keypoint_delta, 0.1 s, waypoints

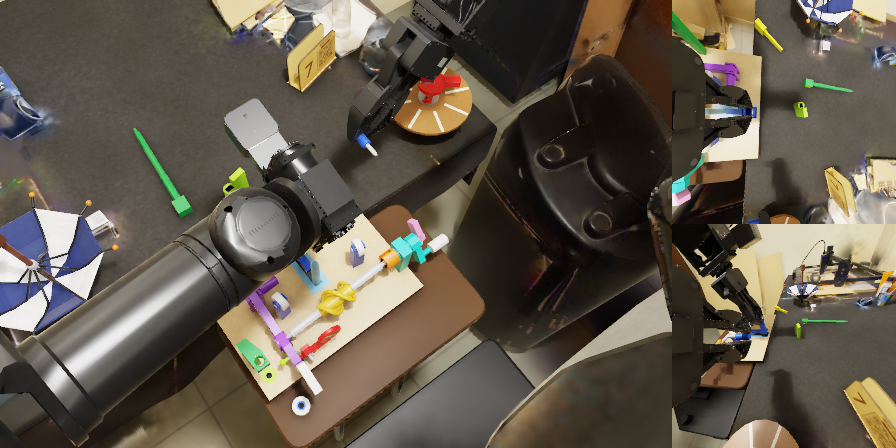R 30 633 433, -54 71 -45, 57 71 42, 13. L -69 703 316, -20 94 28, 80 -1 60, 12. Camera 787, 0 91 42, 100 0 0

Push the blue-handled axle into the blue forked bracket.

R502500499505508506490490496 L501514500491501495510500510
